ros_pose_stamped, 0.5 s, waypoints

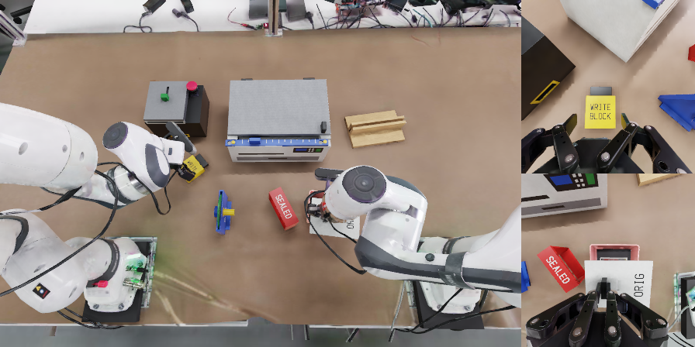R 118 -143 147, 1 -2 -100, -13 -99 2, 12. L 316 320 59, 15 -18 -97, -77 -64 0, 85. Camera -14 35 938, 32 2 -95, 0 -100 -2
right_pose: {position: {x: 0.1182, y: -0.1426, z: 0.1466}, orientation: {x: 0.998, y: -0.066, z: 0.004, w: 0.008}}
right_gripper: {position: 0.0125}
left_pose: {position: {x: 0.3159, y: 0.3197, z: 0.0587}, orientation: {x: 0.900, y: -0.420, z: 0.108, w: 0.048}}
left_gripper: {position: 0.0848}

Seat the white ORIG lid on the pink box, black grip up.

right_pose: {position: {x: 0.1171, y: -0.1389, z: 0.1444}, orientation: {x: 0.998, y: -0.066, z: -0.001, w: 0.010}}
right_gripper: {position: 0.0005}
left_pose: {position: {x: 0.3160, y: 0.3199, z: 0.0587}, orientation: {x: 0.900, y: -0.420, z: 0.108, w: 0.048}}
